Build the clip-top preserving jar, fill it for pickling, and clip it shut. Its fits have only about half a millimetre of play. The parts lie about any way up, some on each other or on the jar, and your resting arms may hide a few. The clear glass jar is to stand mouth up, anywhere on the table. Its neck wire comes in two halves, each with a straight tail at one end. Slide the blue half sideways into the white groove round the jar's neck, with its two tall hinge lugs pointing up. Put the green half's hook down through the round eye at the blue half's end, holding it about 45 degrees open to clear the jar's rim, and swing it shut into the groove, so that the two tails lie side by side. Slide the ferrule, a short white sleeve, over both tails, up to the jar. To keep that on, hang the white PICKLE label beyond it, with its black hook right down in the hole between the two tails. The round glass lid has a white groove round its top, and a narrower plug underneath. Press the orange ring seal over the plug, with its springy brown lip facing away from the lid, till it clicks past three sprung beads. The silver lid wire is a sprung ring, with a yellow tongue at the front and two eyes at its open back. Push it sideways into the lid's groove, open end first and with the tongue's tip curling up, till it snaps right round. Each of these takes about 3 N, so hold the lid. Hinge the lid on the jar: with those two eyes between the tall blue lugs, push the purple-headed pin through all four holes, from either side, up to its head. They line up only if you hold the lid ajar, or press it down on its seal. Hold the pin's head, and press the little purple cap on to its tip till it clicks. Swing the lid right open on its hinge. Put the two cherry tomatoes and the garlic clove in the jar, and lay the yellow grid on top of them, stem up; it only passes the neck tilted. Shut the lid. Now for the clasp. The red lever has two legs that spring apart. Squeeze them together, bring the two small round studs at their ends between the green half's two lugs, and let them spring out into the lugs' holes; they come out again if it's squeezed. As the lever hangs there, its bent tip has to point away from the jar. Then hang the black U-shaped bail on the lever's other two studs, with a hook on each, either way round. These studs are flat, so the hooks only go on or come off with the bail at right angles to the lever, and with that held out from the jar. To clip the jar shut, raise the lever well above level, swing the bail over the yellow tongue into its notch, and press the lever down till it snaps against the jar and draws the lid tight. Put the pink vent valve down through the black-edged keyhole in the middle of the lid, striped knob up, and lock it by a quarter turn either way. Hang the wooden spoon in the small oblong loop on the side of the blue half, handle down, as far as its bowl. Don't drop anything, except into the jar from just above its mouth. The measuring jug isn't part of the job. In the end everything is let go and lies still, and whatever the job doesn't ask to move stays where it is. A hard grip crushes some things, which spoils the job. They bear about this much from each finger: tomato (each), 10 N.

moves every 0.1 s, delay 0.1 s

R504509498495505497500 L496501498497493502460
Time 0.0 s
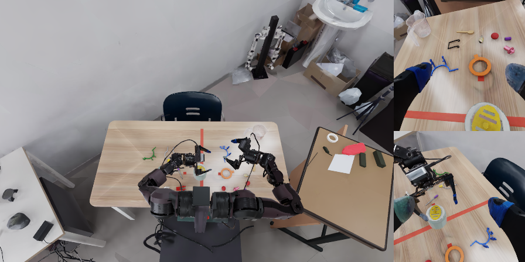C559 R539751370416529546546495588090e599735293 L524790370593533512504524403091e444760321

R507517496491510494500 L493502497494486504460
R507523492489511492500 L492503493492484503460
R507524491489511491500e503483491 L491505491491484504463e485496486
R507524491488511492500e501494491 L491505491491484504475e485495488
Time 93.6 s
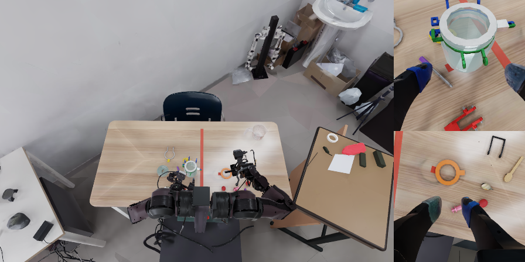C559 R557793360490591541597500523024e595745296 L488819360537550578590501457090e434761294

hold
hold
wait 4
L504506509
L508511517
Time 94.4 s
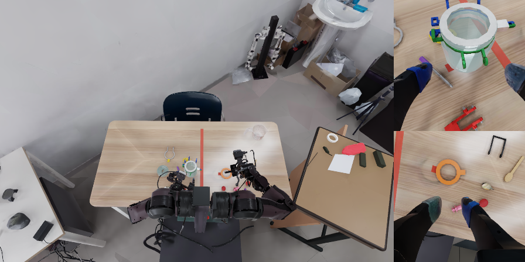C559 R556792360490591541597500523024e596745296 L488820361536550578590501457090e435761295

L509508516
L510505514501499499500
L508507512
L508507511
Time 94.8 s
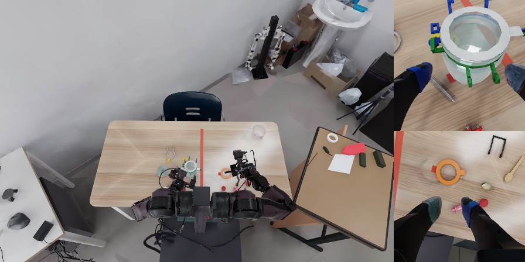C559 R556792360490591541597500523024e596745296 L490823368535549580591502459090e439764298

L507505509
L506504507
L505504506
L505504506
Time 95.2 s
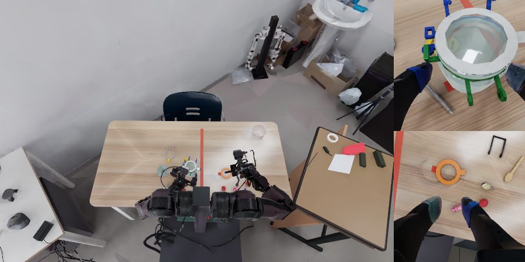C559 R556792360490591541597500523024e596745296 L491825371536549579591501458090e442766300

L504503503
L503502504
L504503505
L503502503
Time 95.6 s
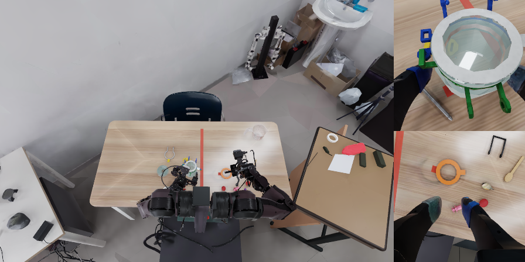C559 R556792360490591541597500523024e596745296 L492826373536549579591501458090e443767301

L502501501
hold
L501500500499500500460
L502500500499500500460
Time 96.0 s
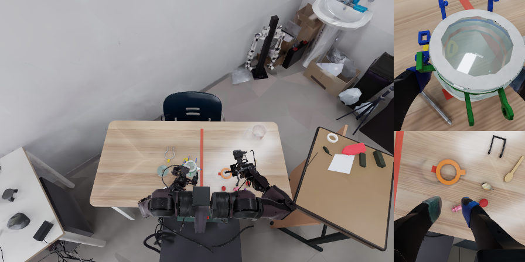C559 R556792360490591541597500523024e596745296 L493826373536549579591501458083e444767302

L501500500500500500460
L500501500500500501460
L500500500500500500460
hold
